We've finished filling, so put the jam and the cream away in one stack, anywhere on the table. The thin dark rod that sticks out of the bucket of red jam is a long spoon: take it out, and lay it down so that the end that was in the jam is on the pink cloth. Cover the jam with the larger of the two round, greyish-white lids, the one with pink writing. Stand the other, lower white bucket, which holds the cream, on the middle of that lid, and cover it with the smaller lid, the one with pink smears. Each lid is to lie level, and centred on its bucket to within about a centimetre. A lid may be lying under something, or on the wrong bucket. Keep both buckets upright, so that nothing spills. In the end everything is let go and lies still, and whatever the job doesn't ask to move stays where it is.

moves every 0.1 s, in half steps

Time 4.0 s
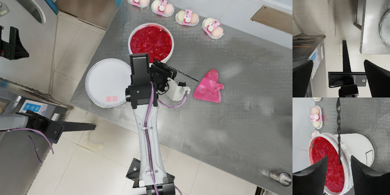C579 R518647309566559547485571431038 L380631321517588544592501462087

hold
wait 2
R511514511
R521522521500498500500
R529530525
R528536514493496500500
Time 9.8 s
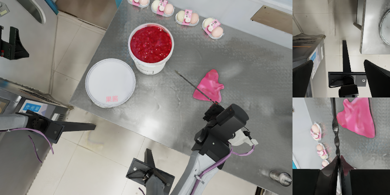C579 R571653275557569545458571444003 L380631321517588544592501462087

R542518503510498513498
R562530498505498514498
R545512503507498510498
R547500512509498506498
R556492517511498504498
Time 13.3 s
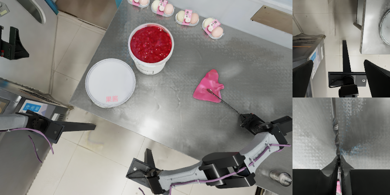C579 R625702266526592530440540430003 L380631321517588544592501462087

R518506504503508498498
R514508502502508499498
R516508501502508499498
R515508503503508498498
R515506503503508498498
R514506502502508499498
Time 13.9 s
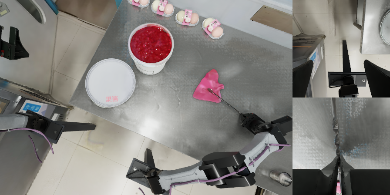C579 R626703267527591531440541431003 L380631321517588544592501462087

R509504498500508500498
R509502498500506500498
R510498497
R509496498
R509494498
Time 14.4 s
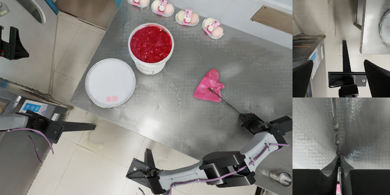C579 R626704267526592531438540433003 L380631321517588544592501462087

R508494497
R506494498
R505496496
R503496498
hold
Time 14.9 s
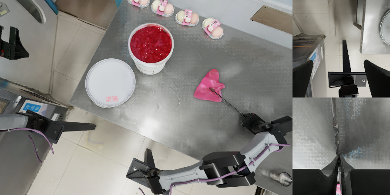C579 R628703267528591530438541433003 L380631321517588544592501462087

hold
hold
hold
R498500501500500500522
R498500501500500500522
R497498502502498499515
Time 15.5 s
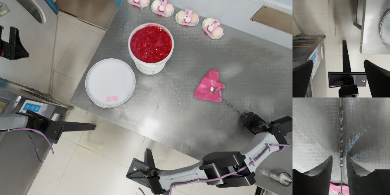C579 R628703266529591529438541433024 L380631321517588544592501462087

R494500505
R492500503
R490502503
R491500504
R490500503
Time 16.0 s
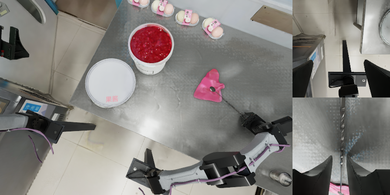C579 R629703266529591530438542433024 L380631321517588544592501462087

R490502503
R490502503
R490502503
R491502502
R492500503
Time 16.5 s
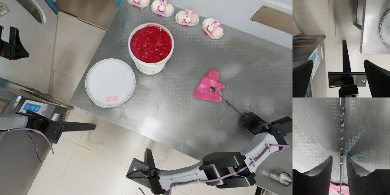C579 R629703266530591530438542434024 L380631321517588544592501462087

R494500502
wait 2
R482458493500500503508
R467416487500500503508
R447394510499488488506
R442378539502478470500
R438386560505472464500
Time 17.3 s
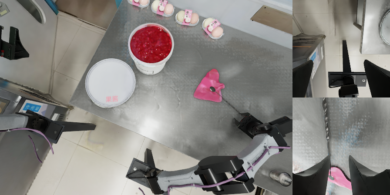C579 R616695266524593529442538427032 L380631321517588544592501462087

R438404567503472465500
R444428558500476470500
R471450535500486477500
R472448536500488477500
R468440540502486473500
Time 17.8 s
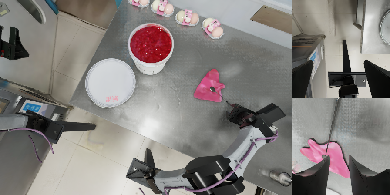C579 R602689274528591532459541419032 L380631321517588544592501462087

R453428551502482470500
R468430544504486472500
R470430543505486474500
R467436543504486472500
R453436551504482472500
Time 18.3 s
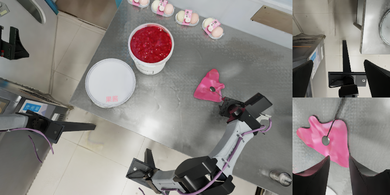C579 R590684282532588535475543413032 L380631321517588544592501462087

R467438546505486476500
R468436544506486475500
R464436542505486474500
R451432551504482472500
R466434544506486475500
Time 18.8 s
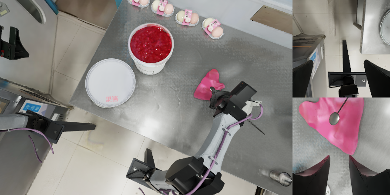C579 R578679290534586538492543410032 L380631321517588544592501462087

R467434543508488474500
R464436542506488475500
R449432552507484472500
R464436545507488477500
R467432543509488476500
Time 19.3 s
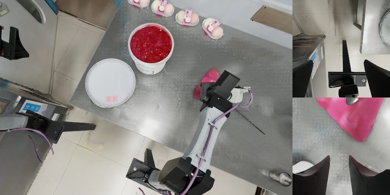C579 R567676296536584541507541409032 L380631321517588544592501462087

R464430545509486476500
R450422553509482473500
R464422548512488476500
R467414548513488477500
R465410552513488475500
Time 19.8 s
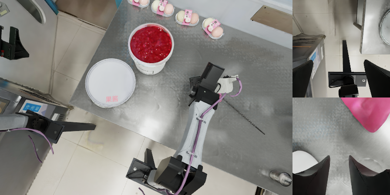C579 R556673303538582543523537410032 L380631321517588544592501462087

R452406562515484473500
R463418551513488477500
R464424548511488479500
R463426551510488477500
R446424561512482476500
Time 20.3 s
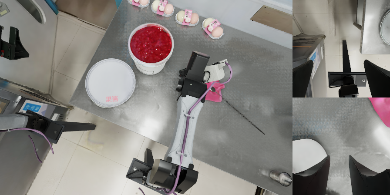C579 R544664310540577549539535415032 L380631321517588544592501462087

R462442552511488481500
R462456549507488482500
R459460552503488480500
R448452560504484479500
R457454553507488482500
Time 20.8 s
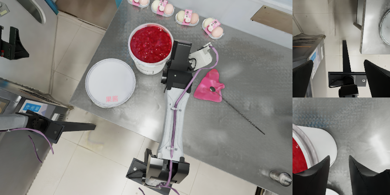C579 R533659318539575554554529421032 L380631321517588544592501462087

R470456546509492486500
R478460540509494486500
R475462539507494487500
R475464537509494488500
R480466536510496490500
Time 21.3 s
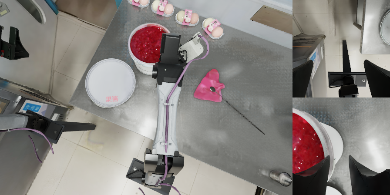C579 R527656322539573556561526425032 L380631321517588544592501462087

R486466531508498491500
R488468530508498491500
R488470530510498493500
R486470528510498493500
R485470529510500493500
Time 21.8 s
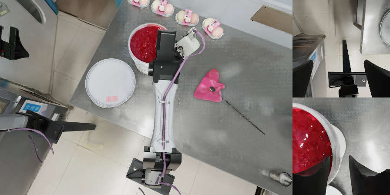C579 R524654325539572558565523427032 L380631321517588544592501462087

R489472526508500494500
R494474522509502496500
R500476520510504497500
R500476520510504497500
R500476520510504497500
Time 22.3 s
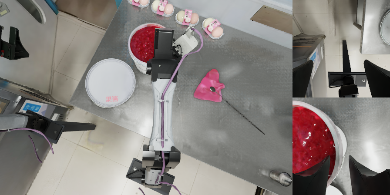C579 R523654325539572558566522428032 L380631321517588544592501462087

R500476520510504497500
R499480516509504498500
R499488511506504498500
R499494508
R499498506
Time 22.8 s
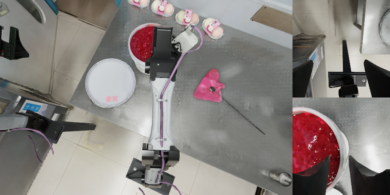C579 R523651327541569559565523428032 L380631321517588544592501462087

R500498503
hold
hold
hold
R498510501
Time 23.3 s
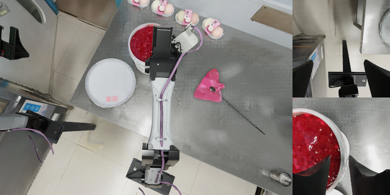C579 R523651328542568560565524428032 L380631321517588544592501462087

R498520501
R499534496
R497534487493498500500
R499524486
R497518487
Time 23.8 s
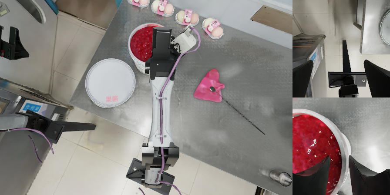C579 R523656330542568560565525428032 L380631321517588544592501462087

R499518486
R498516484
R499512486
R498504484
R498494484
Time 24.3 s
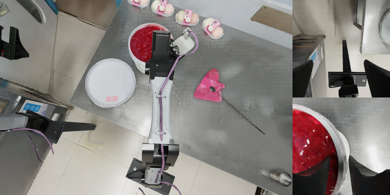C579 R523661330542569559565523427032 L380631321517588544592501462087

R498488484
R498488484
R498488484
R498486484
R499484488
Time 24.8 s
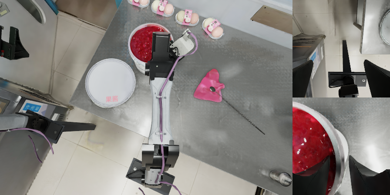C579 R523661328542569559565523427032 L380631321517588544592501462087

R498482494
R498488497
hold
R499504498
R499506498
R499506498
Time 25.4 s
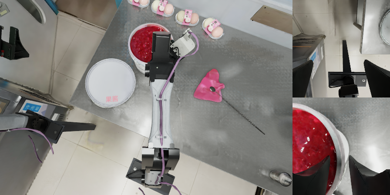C579 R523659328541568560565524428032 L380631321517588544592501462087

hold
hold
hold
R500500500500500500468
R500500500500500500468
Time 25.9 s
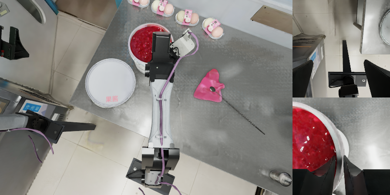C579 R522659328541569560565524428010 L380631321517588544592501462087

R500500500500500500487
R500500500501502502494
R500500500501502502494
R500500500501502502494
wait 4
R510500490
R520500480
R528500468
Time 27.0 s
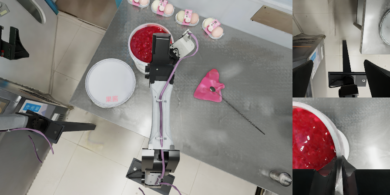C579 R522659328541567562566525429007 L380631321517588544592501462087

R534500459
R543500452
R551498445492502496494
R561498438490504493494
R571498435488504491493
